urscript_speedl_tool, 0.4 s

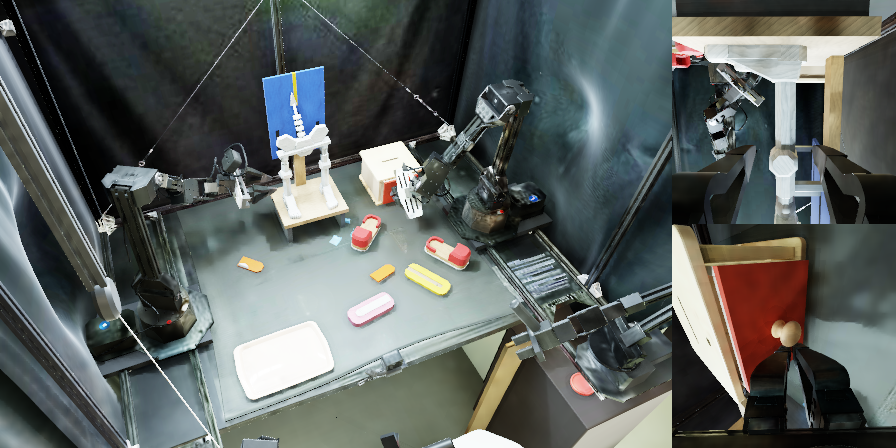R 178 1104 1157, -25 72 64, 26 69 -68, 0. L -189 981 1076, 91 21 35, -35 0 94, 44. Camera 1153, 0 73 68, 100 0 0

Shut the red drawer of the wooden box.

speedl(in_tool([0.000, -0.018, 0.018, 0.00, 0.00, 0.00]), a=5) # right
rq_move(255) # right
speedl(in_tool([0.000, 0.000, 0.000, 0.00, 0.00, 0.00]), a=5) # left
rq_move(75) # left
